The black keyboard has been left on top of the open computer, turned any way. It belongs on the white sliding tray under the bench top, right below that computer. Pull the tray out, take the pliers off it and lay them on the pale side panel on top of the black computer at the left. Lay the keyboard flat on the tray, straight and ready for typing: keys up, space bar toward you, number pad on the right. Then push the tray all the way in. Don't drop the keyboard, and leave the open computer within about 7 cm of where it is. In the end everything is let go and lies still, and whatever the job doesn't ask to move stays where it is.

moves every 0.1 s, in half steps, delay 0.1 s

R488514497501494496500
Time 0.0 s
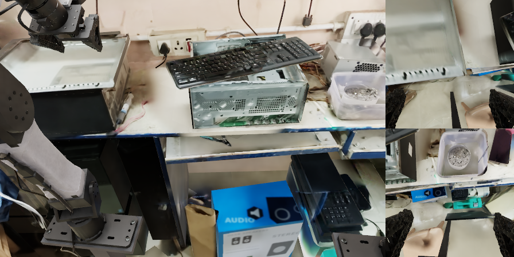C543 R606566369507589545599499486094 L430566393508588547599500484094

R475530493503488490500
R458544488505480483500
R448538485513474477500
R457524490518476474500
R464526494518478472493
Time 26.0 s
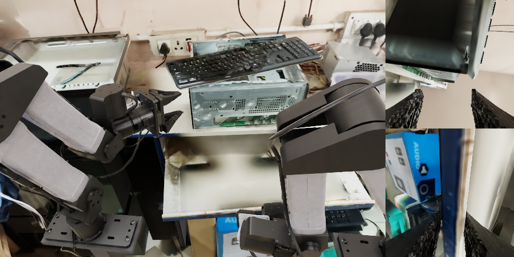C543 R537666342502562579498421562028 L482606390576513563506401513055

R501496498 L499438504528502489500
R501496498 L497444503524500490500
R501496498 L497446503523500492500
R501494498 L498452501521500493500
R501496498 L498460501516500494500
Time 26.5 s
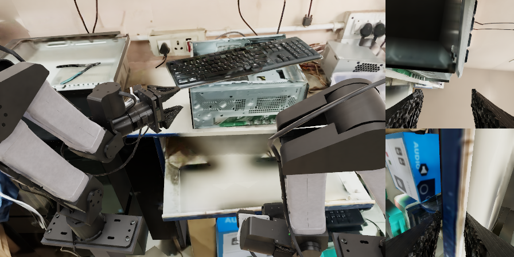C543 R537666342502562579498421562028 L482603391577507563503400507055

R501496498 L500466500514500496500
R501496498 L500478500509500498500
R501496498 L500488500
R501496498
R501496498
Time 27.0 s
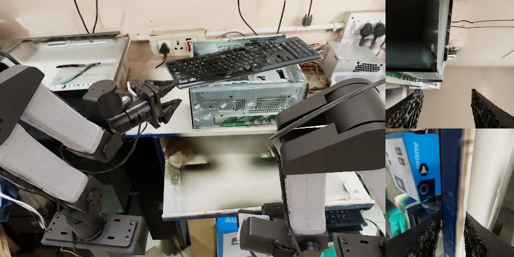C543 R537666342502562579498421562028 L482598391577501564501400500055

R499494498 L501504502
R501496498 L501504502
R501496498 L501504502
R501494498 L501504502
R501496498 L501504502
R501496498 L501502502
R501494498 L501504502
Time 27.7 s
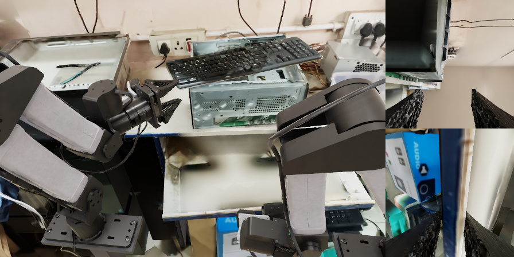C543 R537666342502562579498421562028 L482598391577501564501400500055

R501496498 L501504502
R501496498
R501496498 L501504502
R501496498
R501496498
R501496498 L500504500
R501494498
R501496498 L503504519
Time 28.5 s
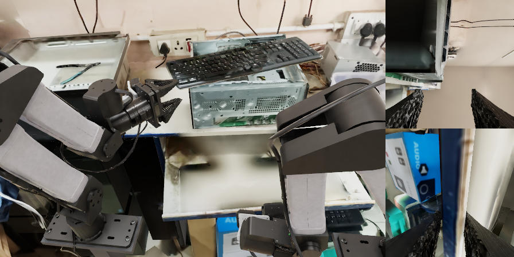C543 R537666342502562579498421562028 L482598391577501563501400500055

R501496498 L506506539
R499496498 L511504563
R501496498 L510492576507500498500
R501494498 L507480556512502495500
R501494498 L509476550514502496494
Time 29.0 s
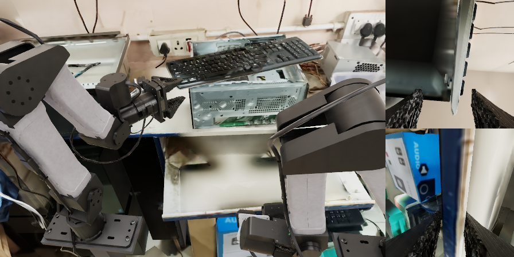C543 R537666342502562579498421562028 L484602402576506564503400506055

R501496498 L511478549512504495494
R501496498 L514482552509504496492
R501496498 L513482549509502496495
R501496498 L507484527509502496495
R501494498 L501490511507502498500
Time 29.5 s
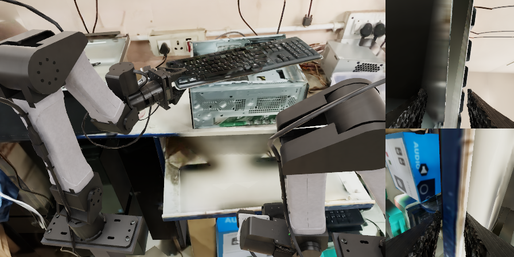C543 R537666342502562579498421562028 L487601412577504564502400503046

R501494498 L500490500505502497500
R501496498 L499488498507502498500
R501496498 L499488498507502498500
R501494498 L499488498507502498500
R501496498 L499490498505502497460
R501496498 L501492498505502497460
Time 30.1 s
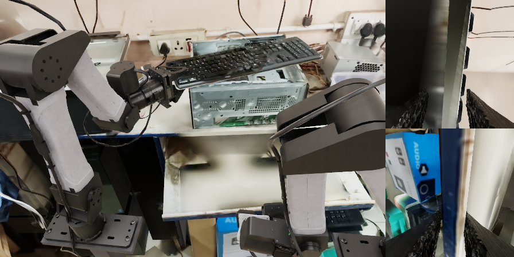C543 R537666342502562579498421562028 L487600413577503564502400502034

R501496498 L501496498502502499477
R501494498 L501500498499500498484
R501496498 L501498498497500497484
R501496498 L501498498497500497484
R501496498
R501494498
R501496498 L501488496497500495490
R501496498 L501478496498500493490
R501494498 L502456494498500491490
R501496498 L502434492499500487490
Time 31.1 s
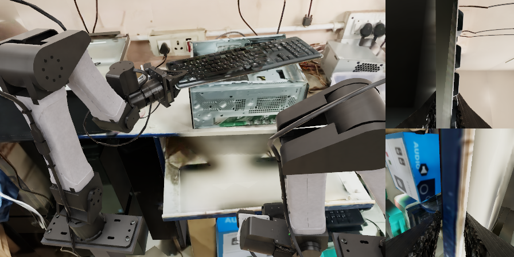C543 R537666342502562579498421562028 L487600413577501564503400499016

R501496498 L502414492502500484490
R501494498 L502396494507500483490
R501494498 L501378496516498482490
R499496498 L502360499521498479490
R499494498 L502366501528498483490
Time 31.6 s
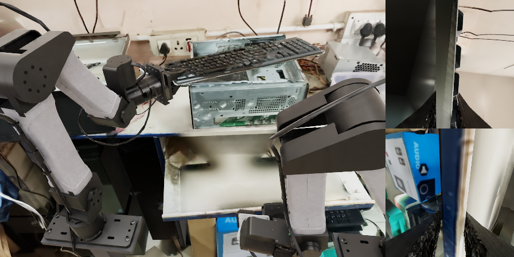C543 R537666342502562579498421562028 L486597412577506563499401511016

R501496498 L503372503533498485490
R501496498 L503376505537498486490
R501494498 L503378505539498486490
R501494498 L503378505541498487490
R501496498 L503378505541498487490
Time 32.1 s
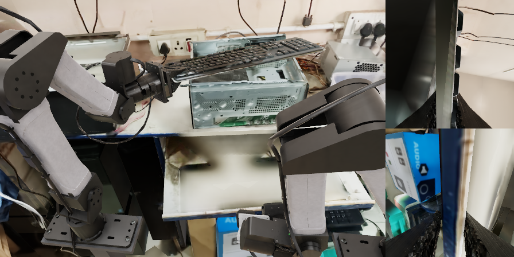C543 R537666342502562579498421562028 L486596411577508563497401516016

R501496498 L503382503541498487490
R501496498 L502396501539498488490
R501494498 L498424499530498490490
R501496498 L496454501521496493490
R499496498 L496476501514496496490
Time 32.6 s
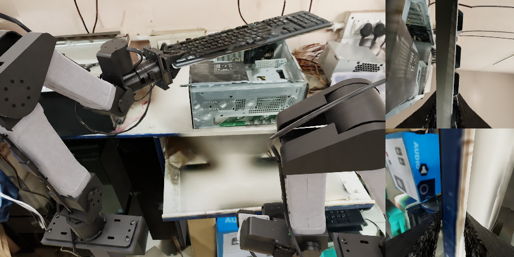C543 R537666342502562579498421562028 L487583412578497563493400503016

R501496498 L495484503509496496490
R501496498 L495488503507496498490
R501496498 L498494501
R501496498
R501496498
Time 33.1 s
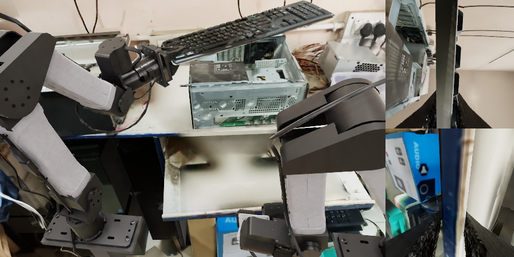C543 R537666342502562579498421562028 L487581412577493564491400499016

R501494498
R501496498
R501496498
R501494498
R501496498
R501496498 L501498475502504501490
R501494498 L503494451501508502490
R501496498 L507492423503512505490
